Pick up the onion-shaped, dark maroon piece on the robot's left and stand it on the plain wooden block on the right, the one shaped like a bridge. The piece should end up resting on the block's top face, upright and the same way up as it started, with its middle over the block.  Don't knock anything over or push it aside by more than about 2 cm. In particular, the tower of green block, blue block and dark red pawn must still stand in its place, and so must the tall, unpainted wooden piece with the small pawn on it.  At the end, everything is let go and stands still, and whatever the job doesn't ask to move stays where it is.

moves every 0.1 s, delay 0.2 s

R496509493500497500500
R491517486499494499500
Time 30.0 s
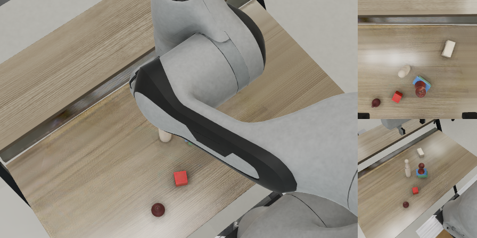C571 R501688334501600499579500561078e571601244

R484531475499490499493
R480537471499487499493
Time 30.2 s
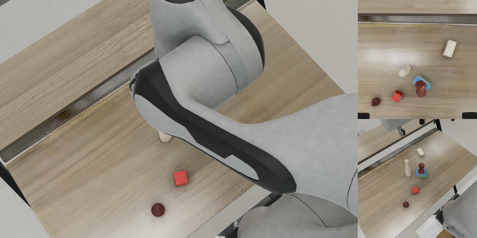C571 R501690332502600498577500563078e571600244

R481541468499486500500
R482540468499486499500
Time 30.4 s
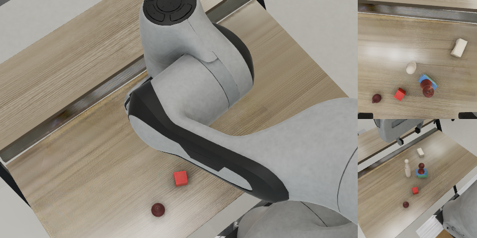C571 R497696327503600498572499570069e571600246

R484539468499486499495
R484539467499487499495
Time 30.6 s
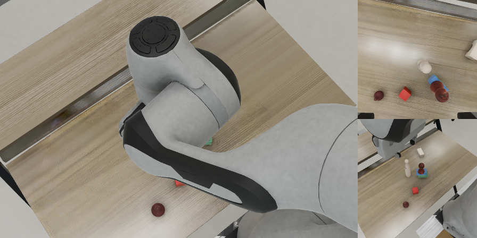C571 R493704320504600497564500577070e569598249

R487539466499487499494
R489539465499486499500
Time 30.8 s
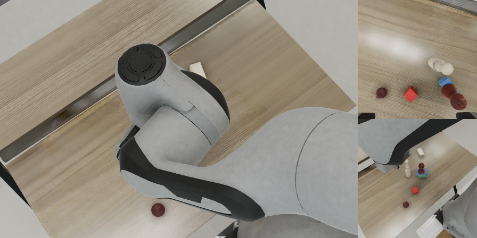C571 R490712313506600497556499583064e566597254

R491539464499486499495
R493540463499487499495
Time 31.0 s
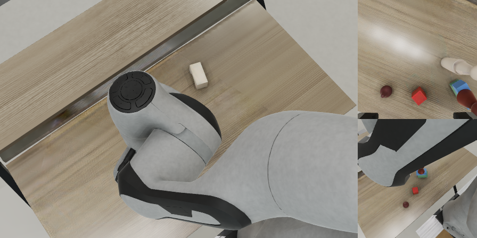C571 R487720306507600497547499588063e561595258

R499540464499487499500
R502540465499487499500
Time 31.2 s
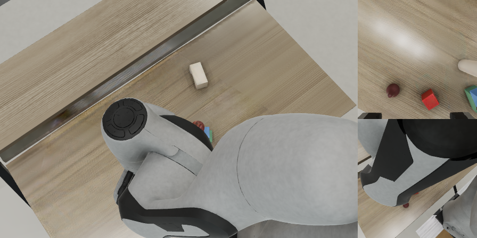C571 R485728299509600497537500593056e554594262

R506537473500491500500
R507534480500495500500
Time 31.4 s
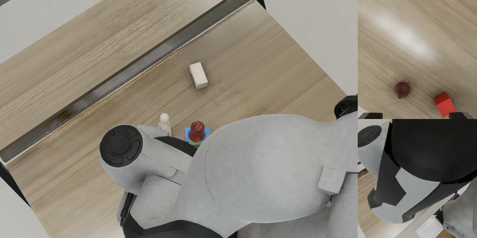C571 R485737291510599497528500596056e545594267

R505525491
R503519496
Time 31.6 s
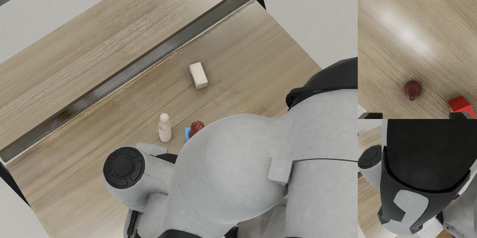C571 R486744286510599498522500598056e536595271

R499508500
R500503500
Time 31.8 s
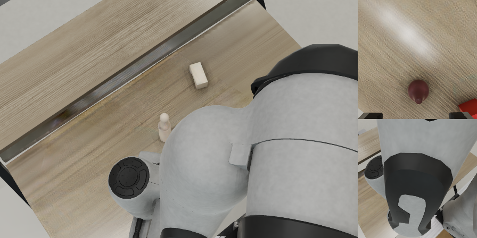C571 R488749284511599498521500598056e529597275

hold
hold
